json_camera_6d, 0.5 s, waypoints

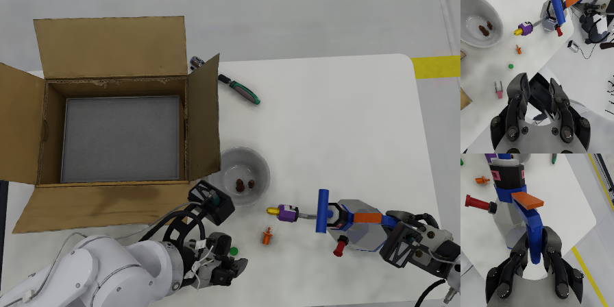R 305 128 810, -53 -40 75, 47 -87 -14, 17. L 6 174 703, 66 7 75, 68 36 -64, 38. Camera 970, 0 -25 -97
{"right": {"position": [0.305, 0.128, 0.810], "rotation": [-0.707, -0.275, -0.652, 0.469, -0.872, -0.140], "gripper": 0.017}, "left": {"position": [0.006, 0.174, 0.703], "rotation": [0.313, -0.931, -0.189, 0.684, 0.359, -0.635], "gripper": 0.038}}

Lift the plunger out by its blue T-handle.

{"right": {"position": [0.305, 0.128, 0.810], "rotation": [-0.706, -0.275, -0.652, 0.469, -0.872, -0.139], "gripper": 0.000}, "left": {"position": [0.122, 0.101, 0.733], "rotation": [0.157, -0.970, 0.187, 0.760, -0.002, -0.649], "gripper": 0.038}}
